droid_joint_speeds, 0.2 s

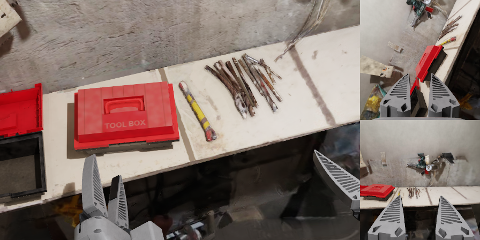R joints -128 3 9 -164 5 -16 7, 342 -259 220, 94 1 -34, 1 -100 1, 119. L joints 99 18 21 -135 62 25 8, 422 157 123, 98 -2 -22, -20 -45 -87, 69. Camera 64 83 874, 51 -9 -86, -18 -98 0

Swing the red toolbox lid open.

[0.00, 0.00, 0.00, 0.00, 0.00, 0.00, 0.00, 0.01, -0.55, 0.11, 0.38, 0.63, 0.98, 0.26, -0.18, 0.54]
